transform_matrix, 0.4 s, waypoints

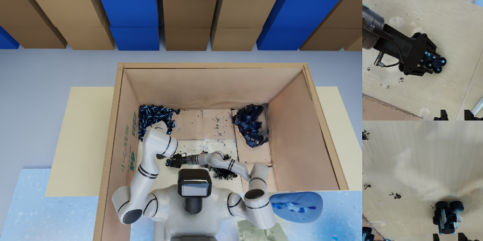R 232 90 56, 6 74 -67, -100 8 -1, 34. L 300 155 150, 0 1 -100, -37 93 1, 32. Camera 40 57 1237, 37 -2 -93, -1 -100 2
right matrix: -0.044 -0.997 0.064 0.232 -0.673 0.077 0.736 0.090 -0.739 -0.011 -0.674 0.056; gripper: 0.034
left matrix: -0.928 -0.373 -0.001 0.300 -0.373 0.928 0.006 0.155 -0.001 0.006 -1.000 0.150; gripper: 0.032

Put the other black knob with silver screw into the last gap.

right matrix: 0.253 -0.954 -0.158 0.281 -0.778 -0.298 0.553 -0.068 -0.575 -0.017 -0.818 0.058; gripper: 0.035
left matrix: -0.927 -0.374 0.000 0.300 -0.374 0.927 0.006 0.155 -0.003 0.006 -1.000 0.150
